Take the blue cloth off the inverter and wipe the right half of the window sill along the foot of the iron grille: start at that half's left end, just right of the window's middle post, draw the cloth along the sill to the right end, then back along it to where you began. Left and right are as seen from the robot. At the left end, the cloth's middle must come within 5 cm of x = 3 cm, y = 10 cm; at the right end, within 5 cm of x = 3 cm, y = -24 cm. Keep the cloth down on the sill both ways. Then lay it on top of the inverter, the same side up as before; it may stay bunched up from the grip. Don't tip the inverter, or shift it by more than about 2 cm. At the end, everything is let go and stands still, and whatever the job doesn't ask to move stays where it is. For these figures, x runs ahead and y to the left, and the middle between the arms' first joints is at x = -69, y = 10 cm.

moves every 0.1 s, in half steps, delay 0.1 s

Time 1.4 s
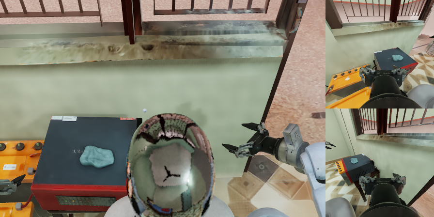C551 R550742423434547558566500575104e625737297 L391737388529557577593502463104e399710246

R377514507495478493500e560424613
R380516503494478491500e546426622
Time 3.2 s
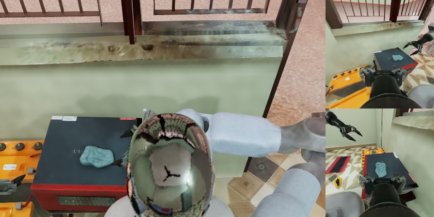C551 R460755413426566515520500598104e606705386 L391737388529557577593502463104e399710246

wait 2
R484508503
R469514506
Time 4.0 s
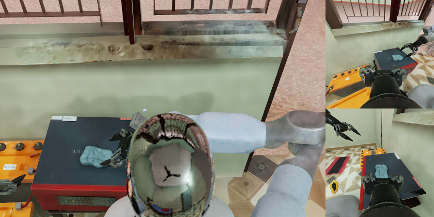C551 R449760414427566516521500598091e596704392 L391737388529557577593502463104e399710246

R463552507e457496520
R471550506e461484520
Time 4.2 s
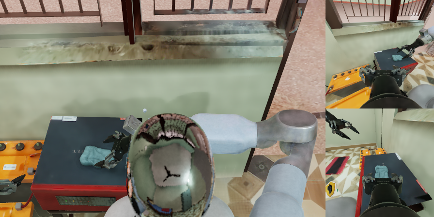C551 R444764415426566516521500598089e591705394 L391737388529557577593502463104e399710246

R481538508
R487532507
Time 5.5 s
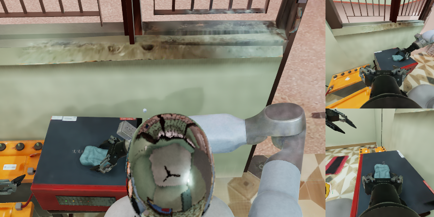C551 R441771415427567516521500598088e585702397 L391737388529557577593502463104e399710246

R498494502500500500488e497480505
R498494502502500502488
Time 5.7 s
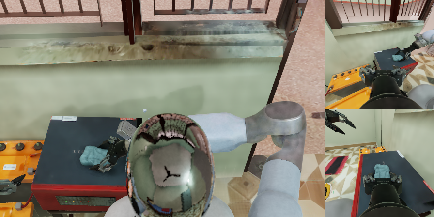C551 R441771415427567516521500598083e585700398 L391737388529557577593502463104e399710246

R500498502500500502488
R500498500500500500488
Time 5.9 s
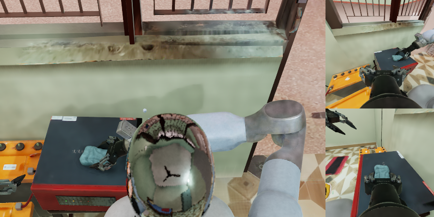C551 R440770416427566516521500598075e585700398 L391737388529557577593502463104e399710246

R500498502500500500488
R500498502500500500488
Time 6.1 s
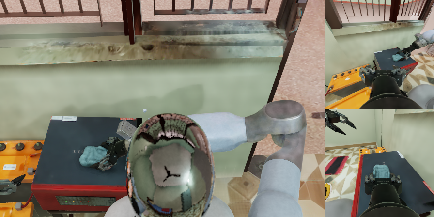C551 R441770415427566516521500598072e585700398 L391737388529557577593502463104e399710246

R500498500500500500494
R500498502500500500494
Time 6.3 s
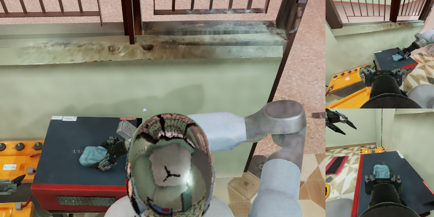C551 R441770415427566516521500598072e585700398 L391737388529557577593502463104e399710246

R500480500500500500494
R500462500500502500504
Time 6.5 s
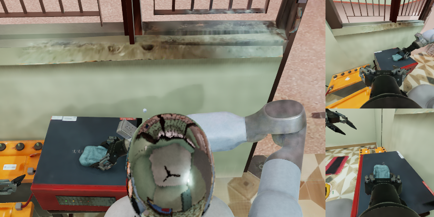C551 R441770416427567516521500598072e585699398 L391737388529557577593502463104e399710246

R503434506500504502500
R510422508500504502500e512436500
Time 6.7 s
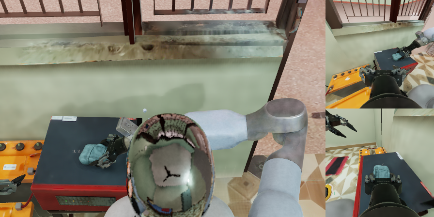C551 R441766416427567516522501598072e585697398 L391737388529557577593502463104e399710246

R522414520502512502500e520424496
R532416529504516499500
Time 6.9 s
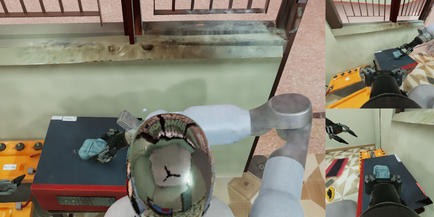C551 R442758417427566518525501597072e587691398 L391737388529557577593502463104e399710246

R537432523502518500500
R535442526502518502500
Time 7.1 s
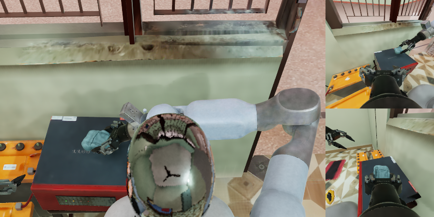C551 R446750420429566523531500595072e590686397 L391737388529557577593502463104e399710246

R520470510500510502500e515464491
R504488501e502470498
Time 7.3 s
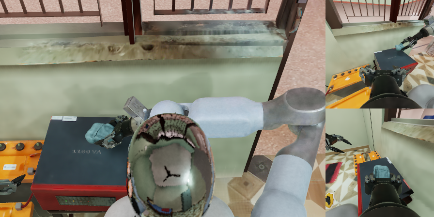C551 R449745423430566528537500593072e592683396 L391737388529557577593502463104e399710246

hold
R499502496
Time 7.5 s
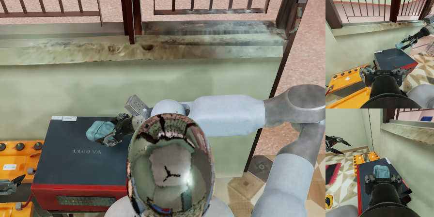C551 R449745423430565529538500593072e593681395 L391737388529557577593502463104e399710246

R499500496
hold
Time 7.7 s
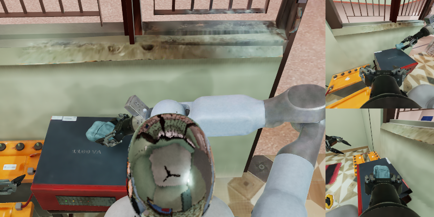C551 R449745423430566528538500593072e593681395 L391737388529557577593502463104e399710246

hold
hold
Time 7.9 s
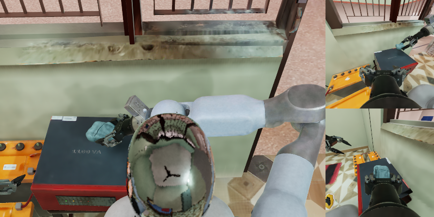C551 R449745423430566528538500593072e593680395 L391737388529557577593502463104e399710246

hold
R514480511500508500500
R531462525500516500500
R549436542502526502500
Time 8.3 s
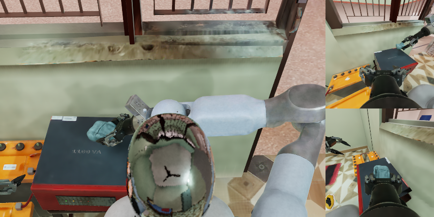C551 R451743424431566530541501591072e594680395 L391737388529557577593502463104e399710246

R560424548502532502500e532442474
R565412551504534501500e533432469
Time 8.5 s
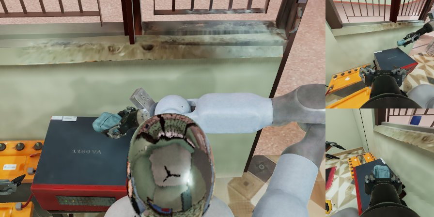C551 R457737428435566537550501586072e597676393 L391737388529557577593502463104e399710246

R570408558506536501500
R572408557505536503500
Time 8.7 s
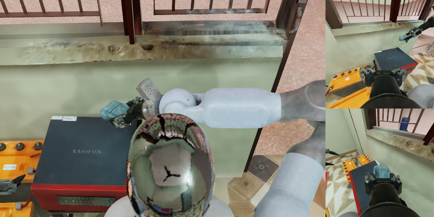C551 R464728434440565546561500579072e600670390 L391737388529557577593502463104e399710246

R572406557503538504500
R572406559502538502500
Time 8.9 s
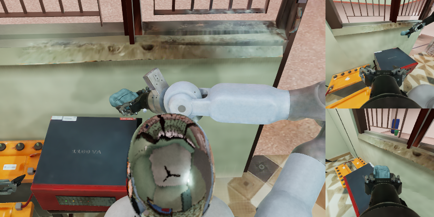C551 R471720440446565554571500570072e602666387 L391737388529557577593502463104e399710246

R571404560504538501500
R570410570505538503500
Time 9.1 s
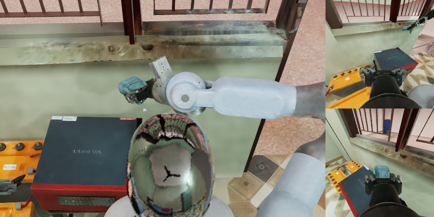C551 R479711445454565561580500560072e603661385 L391737388529557577593502463104e399710246

R567416575505538503500
R564434590504536501500
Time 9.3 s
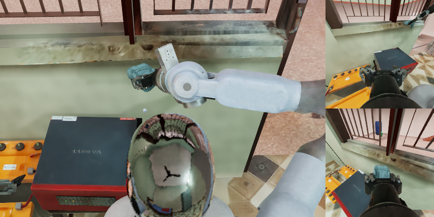C551 R486703452462564567587500549072e603657383 L391737388529557577593502463104e399710246

R553446598504534501500
R543476608500528502500
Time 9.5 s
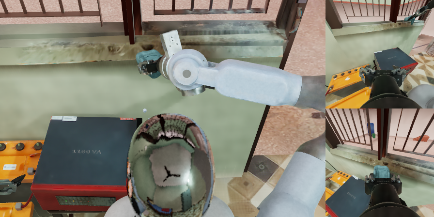C551 R491697460471562572593500538072e602655383 L391737388529557577593502463104e399710246

R532496612500524500500
R527510611500522500500
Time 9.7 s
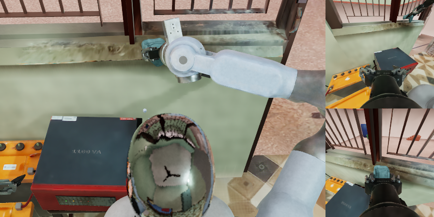C551 R495695471477562575596500529072e598654385 L391737388529557577593502463104e399710246

R522514604498518500500e455522533
R518512592496514501500e461522530
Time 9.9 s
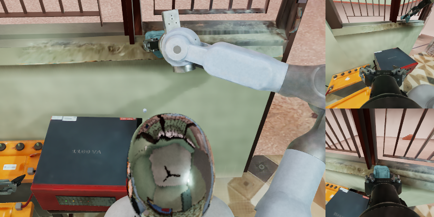C551 R497696481482562576597500523072e594655388 L391737388529557577593502463104e399710246

R511512581496510501500
R507506566498506498500
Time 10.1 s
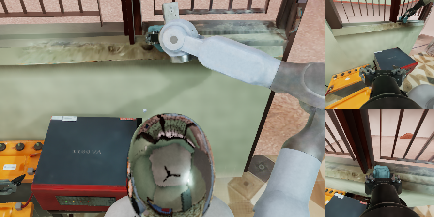C551 R498697490485563576598500519072e590657391 L391737388529557577593502463104e399710246

R509510555496506499500
R506514542
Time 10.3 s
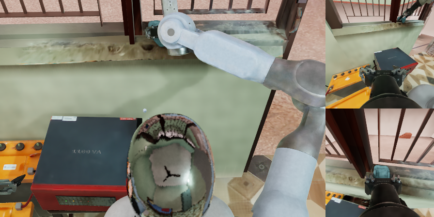C551 R498698495487564576598500518072e587658392 L391737388529557577593502463104e399710246

R506516533
R505514517e492492500
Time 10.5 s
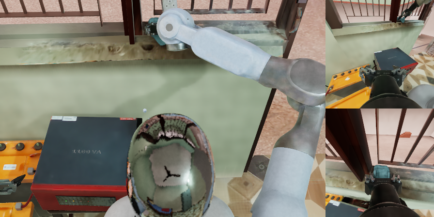C551 R498699499487564575599500517072e585658393 L391737388529557577593502463104e399710246

R503510507e495490497
R504508501
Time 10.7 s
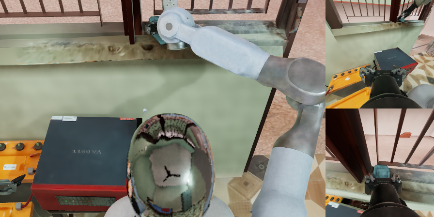C551 R498699501487564576599501516072e584658393 L391737388529557577593502463104e399710246

R504508501
R504508501
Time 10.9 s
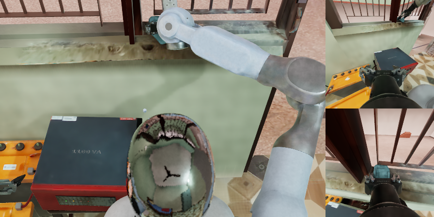C551 R498699501487564576599501516072e584657393 L391737388529557577593502463104e399710246

R504508501
R504508499
R504508499
R504508499
R508500498493500497500
R512492500487500496500
R535492501489502498500
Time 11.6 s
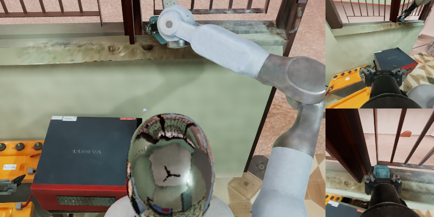C551 R499699500488567573599500517072e584656393 L391737388529557577593502463104e399710246

R554494506494504499500
R580494505494504501500e545488477
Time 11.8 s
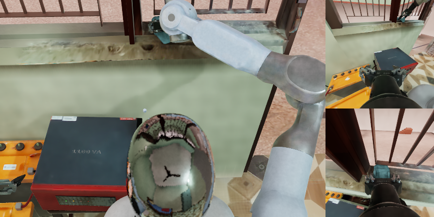C551 R502699501489570571599500516072e584655393 L391737388529557577593502463104e399710246

R592494503494504499500e550488472
R607494506496506499500
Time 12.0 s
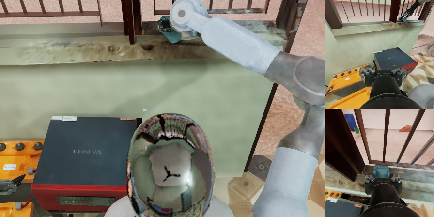C551 R511699501489571569599500515072e589655390 L391737388529557577593502463104e399710246

R598496504498506500500
R600496503
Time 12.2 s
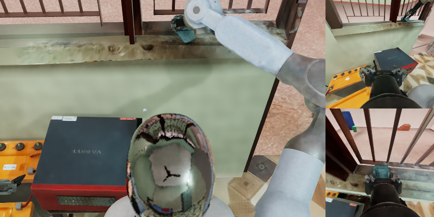C551 R521699501491573568599500513072e594655388 L391737388529557577593502463104e399710246

R598496502500504500500
R600496501500506500500
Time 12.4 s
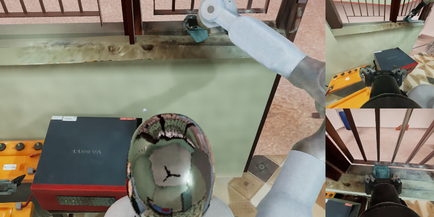C551 R531699502492573568599500511072e600655385 L391737388529557577593502463104e399710246

R600496503
R604496502502506498500
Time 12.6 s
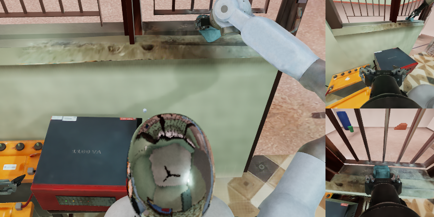C551 R540699502492573568599501510072e605654381 L391737388529557577593502463104e399710246

R611496503502508498500
R602496503
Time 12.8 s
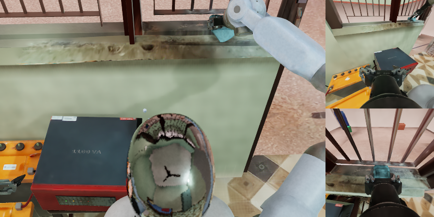C551 R551699502494573568600500508072e608650376 L391737388529557577593502463104e399710246

R607496504502506500500
R609496504502508498500
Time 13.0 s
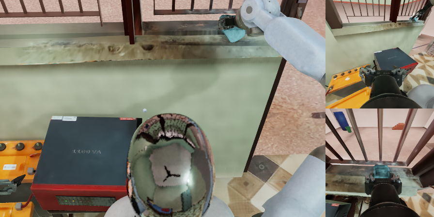C551 R560699502495573568600501507072e610647371 L391737388529557577593502463104e399710246

R598496504500506500500e507468464
R584496502
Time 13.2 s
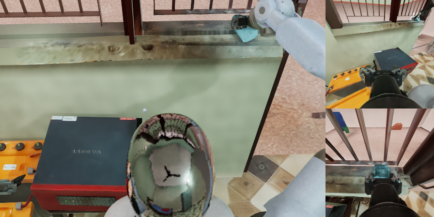C551 R570700503496573568600501505072e612645368 L391737388529557577593502463104e399710246

R572496505502506498500
R515496501
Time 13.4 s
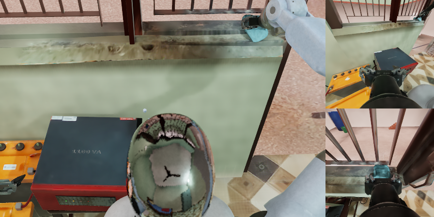C551 R578700503497573568600500504072e612642365 L391737388529557577593502463104e399710246

R467494500502500500500
R420494499502494500500e461466509
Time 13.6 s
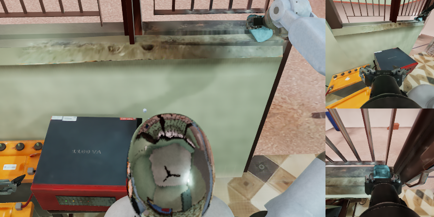C551 R580700503499573569600500502072e612641365 L391737388529557577593502463104e399710246

R400494497500492500500e454464515
R397494495500492498500
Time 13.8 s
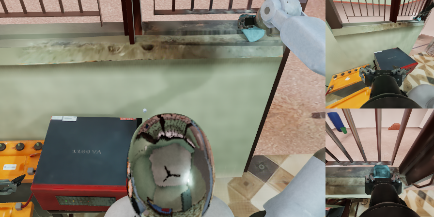C551 R571700503497573569600500504072e608639366 L391737388529557577593502463104e399710246

R395494496
R389496497502494500500
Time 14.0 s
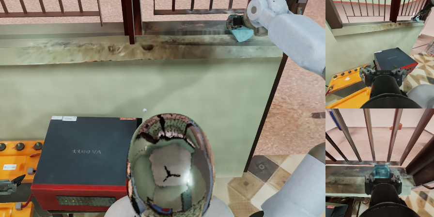C551 R562699503497573568600500505072e604636368 L391737388529557577593502463104e399710246

R387496497502492500500
R391496496500492502500
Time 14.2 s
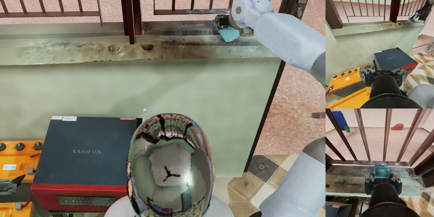C551 R551699502496573569600500507072e599635371 L391737388529557577593502463104e399710246

R389496495500494502500e464508533
R391496496500494500500e464516537
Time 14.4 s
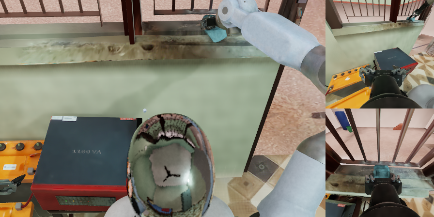C551 R541699502494573568600500509072e595634374 L391737388529557577593502463104e399710246

R387496497500492502500
R387496497500492502500
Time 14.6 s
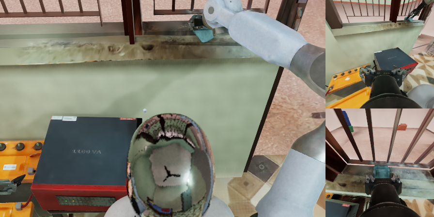C551 R531699502493573568599500511072e591635377 L391737388529557577593502463104e399710246

R392496498
R394496498500496500500e457530541
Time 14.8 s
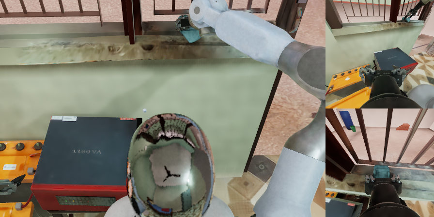C551 R520699501491573568599500513072e585636380 L391737388529557577593502463104e399710246

R396496498502494500500e464542546
R412496498501494504500
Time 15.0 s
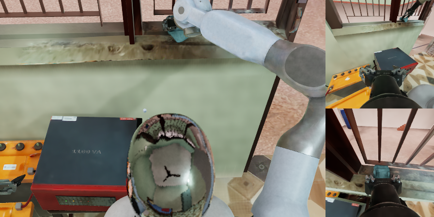C551 R510699501492573568599499514072e580638384 L391737388529557577593502463104e399710246

R426496498
R463494499e487518517
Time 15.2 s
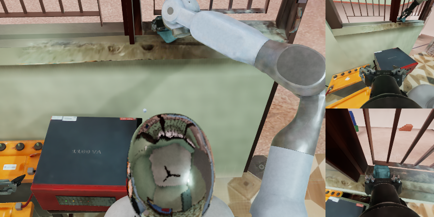C551 R502699501490573568599499516072e577640387 L391737388529557577593502463104e399710246

R485494499e502518512
R498496500
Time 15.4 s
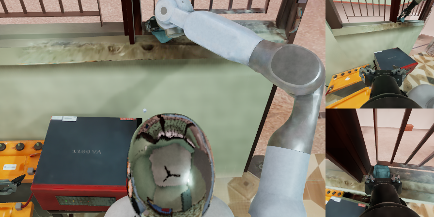C551 R499699500490573568599499516072e575642388 L391737388529557577593502463104e399710246

R498494502
R498494500
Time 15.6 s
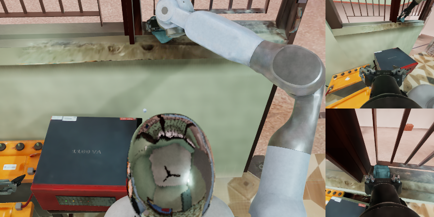C551 R499699500489573568599500516072e576643389 L391737388529557577593502463104e399710246

R498494500
R498494500
hold
